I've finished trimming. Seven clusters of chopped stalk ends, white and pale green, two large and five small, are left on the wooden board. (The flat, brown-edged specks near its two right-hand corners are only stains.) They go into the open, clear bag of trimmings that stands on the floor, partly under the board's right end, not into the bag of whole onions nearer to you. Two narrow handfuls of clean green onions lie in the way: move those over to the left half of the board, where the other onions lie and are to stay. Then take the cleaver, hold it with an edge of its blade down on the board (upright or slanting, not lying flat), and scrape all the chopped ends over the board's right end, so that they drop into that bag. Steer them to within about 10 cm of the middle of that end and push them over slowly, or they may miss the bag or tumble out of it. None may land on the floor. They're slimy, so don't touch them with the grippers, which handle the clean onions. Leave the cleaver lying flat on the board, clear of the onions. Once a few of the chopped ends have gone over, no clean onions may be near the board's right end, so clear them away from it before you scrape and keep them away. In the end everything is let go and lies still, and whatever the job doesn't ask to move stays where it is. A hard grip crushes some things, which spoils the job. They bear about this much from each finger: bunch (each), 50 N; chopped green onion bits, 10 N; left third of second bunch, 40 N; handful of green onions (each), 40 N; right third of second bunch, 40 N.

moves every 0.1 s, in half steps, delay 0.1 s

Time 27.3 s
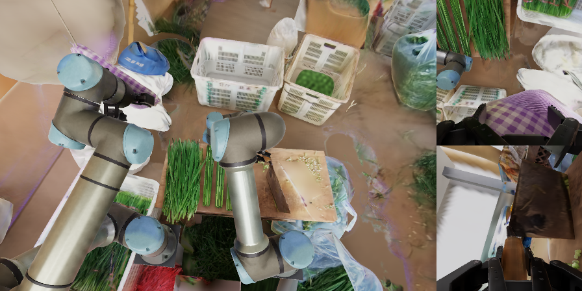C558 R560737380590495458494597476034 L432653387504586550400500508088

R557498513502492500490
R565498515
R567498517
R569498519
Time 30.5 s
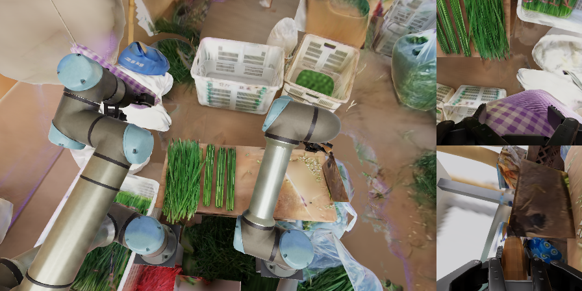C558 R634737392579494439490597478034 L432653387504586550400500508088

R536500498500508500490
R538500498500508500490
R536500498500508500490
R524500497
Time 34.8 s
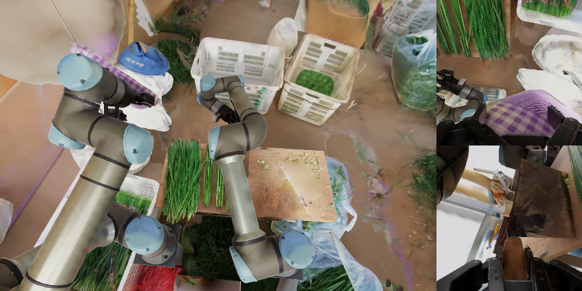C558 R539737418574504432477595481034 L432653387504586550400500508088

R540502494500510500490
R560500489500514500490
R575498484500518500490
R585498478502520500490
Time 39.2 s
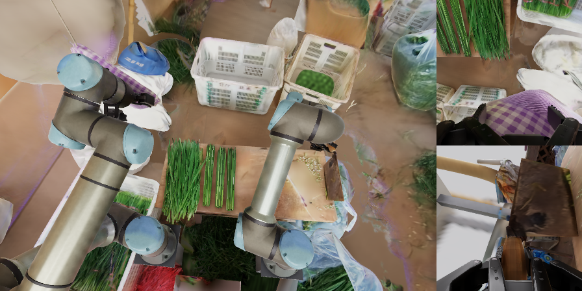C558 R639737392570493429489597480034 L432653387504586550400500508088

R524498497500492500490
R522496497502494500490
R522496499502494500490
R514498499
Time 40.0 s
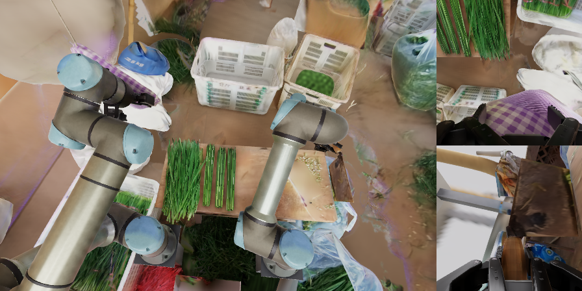C558 R645737392574493433490597480034 L432653387504586550400500508088

hold
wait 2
R500486500
R498472500
R460472498500500502490
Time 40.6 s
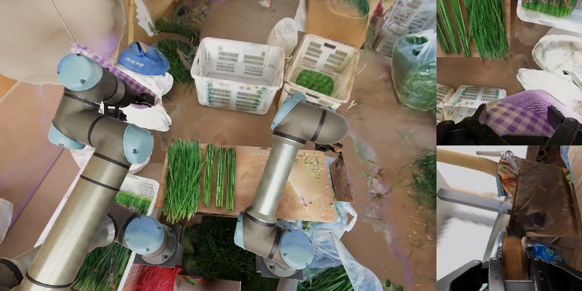C558 R645735391574493433490597480034 L432653387504586550400500508088

R420480498500500506490
R378494498500500508490
R366498500500498510490
R356506499500498510490
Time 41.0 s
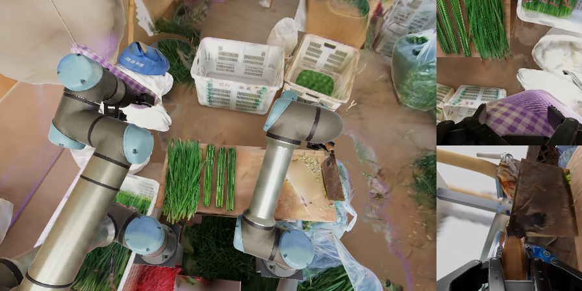C558 R630732391574496433487597480034 L432653387504586550400500508088

R356504499503498512490
R356506497503500512490
R358506499503498512490
R358506499500498510490
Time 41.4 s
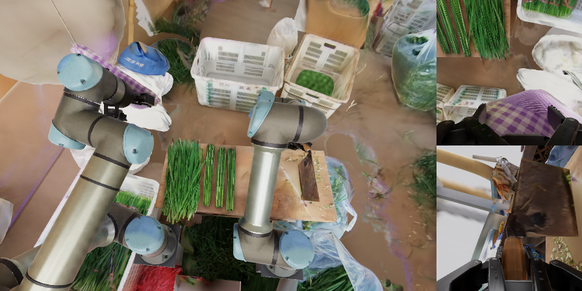C558 R604733391575502434480596481034 L432653387504586550400500508088

R358504499500498510490
R356504499502500510490
R356506499503500512490
R368506500502500510490
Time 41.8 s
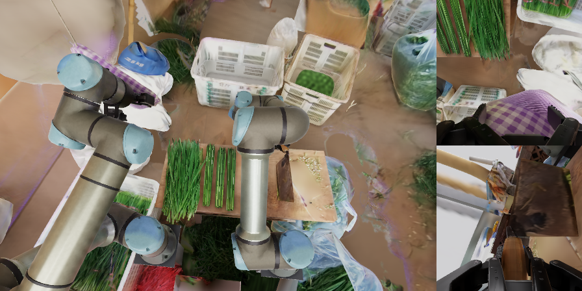C558 R578733390575507434474595482034 L432653387504586550400500508088

R380508500500498510490
R414506500500498506490
R440506499
R474504499
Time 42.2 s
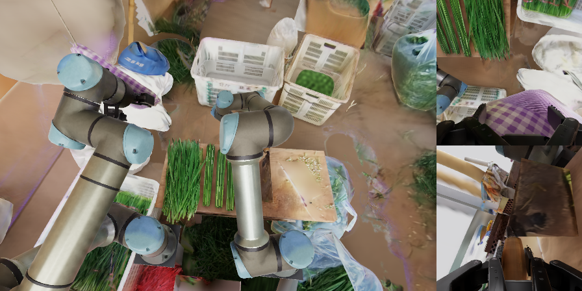C558 R558734390575512435470594482034 L432653387504586550400500508088

R488504501
hold
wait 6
R504506500500500508490
R510510498503500516490
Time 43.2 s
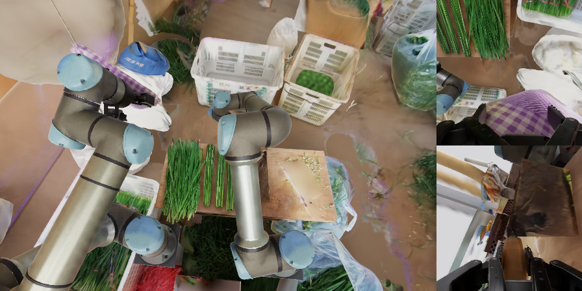C558 R556735390575512435469593482034 L432653387504586550400500508088

R524524497504500534490
R534532496506500548490
R542538496507498562490
R542538494509498568490
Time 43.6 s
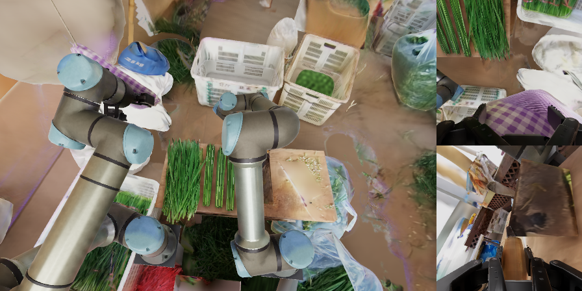C558 R560740390570531436449584484034 L432653387504586550400500508088

R538538496509498570490
R534540496509498570490
R528542499509498568490
R526542497509498568490
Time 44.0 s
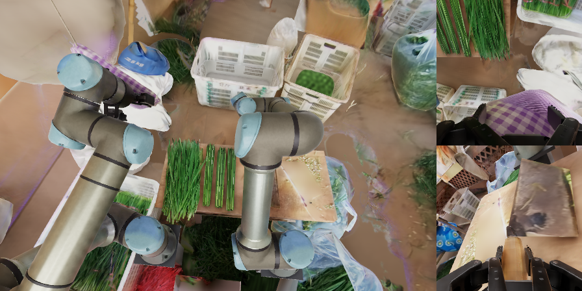C558 R567747389550561439418555487034 L432653387504586550400500508088

R518538499507500556490
R512530499506500546490
R506524502504500532490
R506518500505498526490
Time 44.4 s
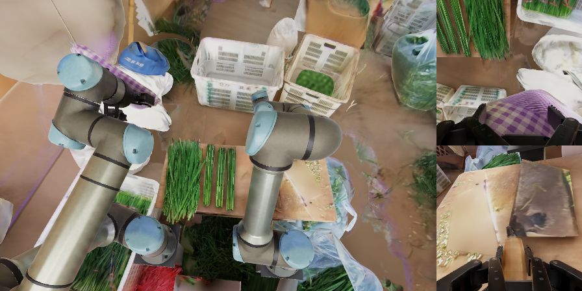C558 R570754389527577442404525489034 L432653387504586550400500508088

R504516500503498520490
R504514500503500518490
R502508500502500510490
R500504498
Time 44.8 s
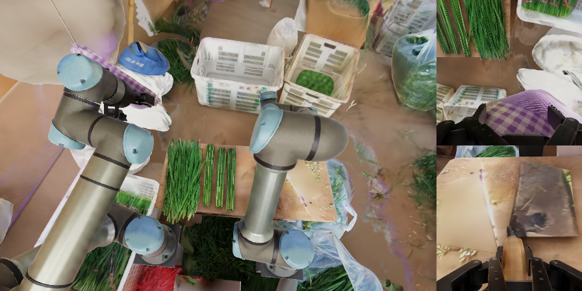C558 R570757389516581444401511488034 L432653387504586550400500508088

hold
hold
hold
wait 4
R500500500500500500522
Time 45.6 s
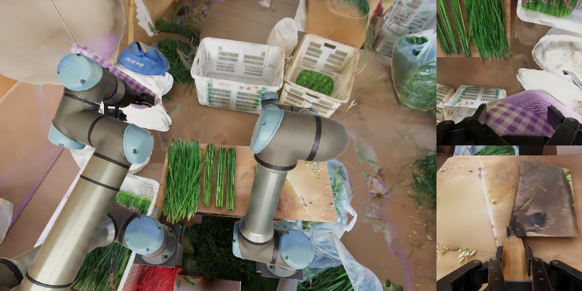C558 R570757389516581444401511488034 L432653387504586550400500508088

R500500500500500500522
R500498500500500500522
R500498500500500500516
R500486500
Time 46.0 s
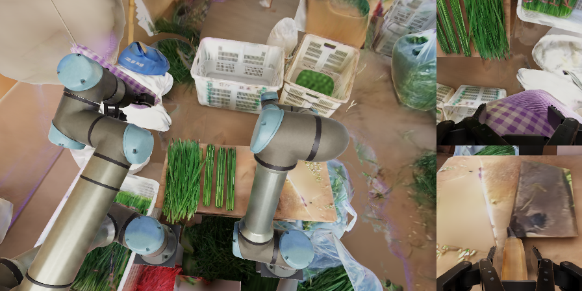C558 R570757389516581444401512488056 L432653387504586550400500508088

R500474500
R500438500
R500412500502502502500
R500382492510506504532
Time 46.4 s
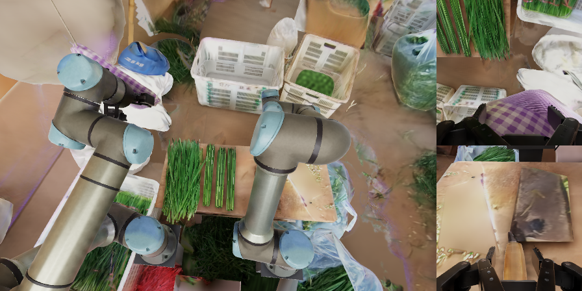C558 R570750389516581444401511488056 L432653387504586550400500508088

R499372484520510507532
R497366472531514511531
R496370466537516514518
R494382466537516514505
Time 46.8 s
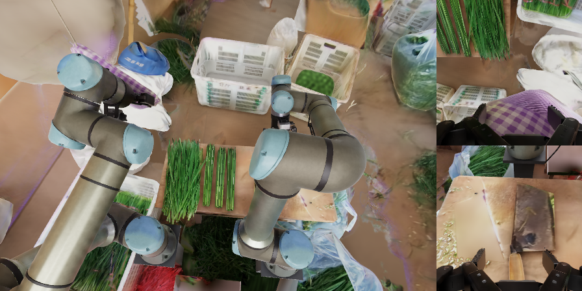C558 R570724384507590457400507498088 L432653387504586550400500508088

R497392470535516512500
R497426478522512509500
R497450484514508505500
R498482494506502502500
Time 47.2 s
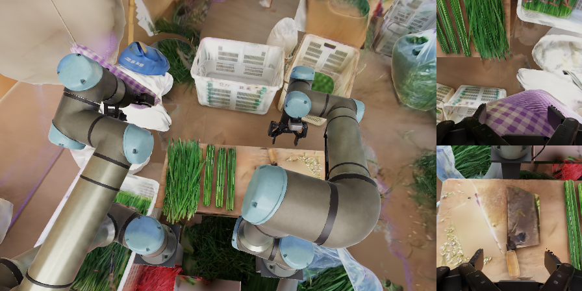C558 R569709380499596473400500506088 L432653387504586550400500508088

R500492498
R500500500
hold
hold
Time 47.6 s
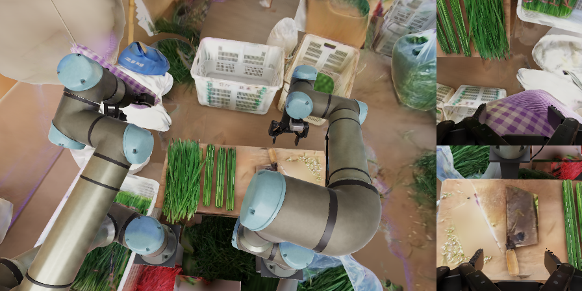C558 R569707380499597474400500506087 L432653387504586550400500508088

hold
hold
hold
hold
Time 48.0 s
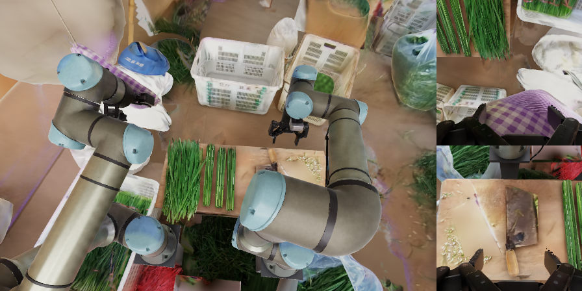C558 R569707380499597474400500506087 L432653387504586550400500508088

hold
hold
hold
hold
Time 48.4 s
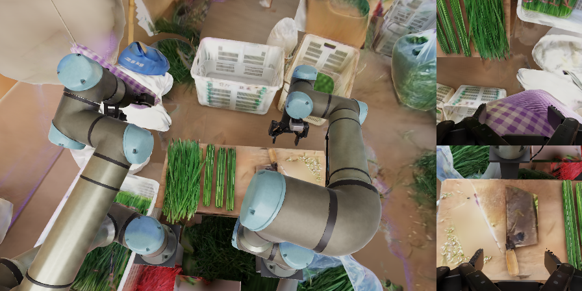C558 R569707380499597474400500506087 L432653387504586550400500508088

hold
hold
hold
hold
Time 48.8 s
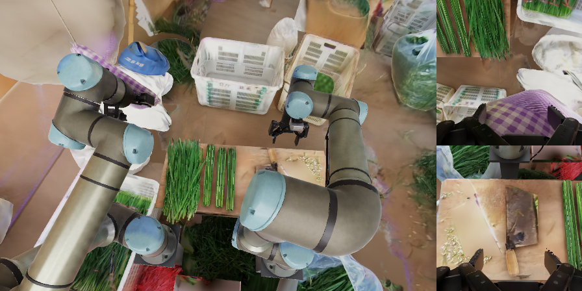C558 R569707380499597474400500506087 L432653387504586550400500508088

done
